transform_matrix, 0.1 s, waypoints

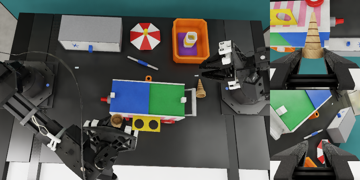R 0 -207 231, 0 82 -58, 50 50 71, 28. L -162 66 192, 58 -14 -80, 16 99 -5, 38. Camera -219 13 791, 26 0 -97, 3 -100 1
right matrix: -0.866 0.501 -0.001 0.000 0.287 0.499 0.817 -0.207 0.410 0.707 -0.576 0.231; gripper: 0.028
left matrix: -0.798 0.161 0.581 -0.162 0.100 0.986 -0.135 0.066 -0.595 -0.050 -0.802 0.192; gripper: 0.038

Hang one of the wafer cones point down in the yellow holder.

right matrix: -0.871 0.492 -0.001 0.000 0.283 0.503 0.817 -0.207 0.402 0.711 -0.577 0.231; gripper: 0.029
left matrix: -0.746 0.186 0.639 -0.158 0.098 0.980 -0.171 0.036 -0.659 -0.065 -0.750 0.210; gripper: 0.000
